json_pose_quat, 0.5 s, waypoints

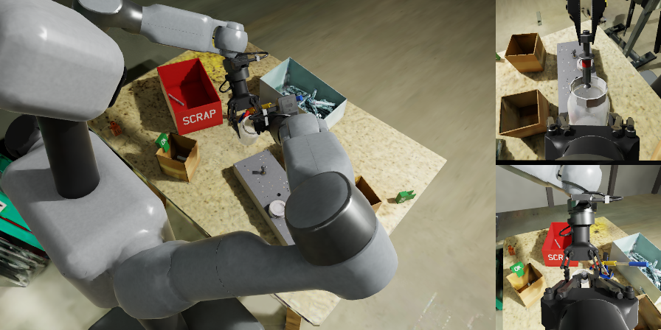R 483 18 328, 32 76 -57, 92 -38 2, 15. L 507 75 202, -17 -49 -86, -92 38 -3, 69. Camera -48 -480 1045, 43 44 -79, 71 -70 0
{"right": {"position": [0.483, 0.018, 0.328], "rotation": [0.250, -0.733, -0.497, -0.391], "gripper": 0.015}, "left": {"position": [0.507, 0.075, 0.202], "rotation": [0.215, 0.532, -0.803, 0.161], "gripper": 0.069}}

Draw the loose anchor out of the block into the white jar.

{"right": {"position": [0.487, 0.035, 0.298], "rotation": [0.250, -0.733, -0.498, -0.390], "gripper": 0.000}, "left": {"rotation": [0.213, 0.532, -0.803, 0.161], "gripper": 0.029}}
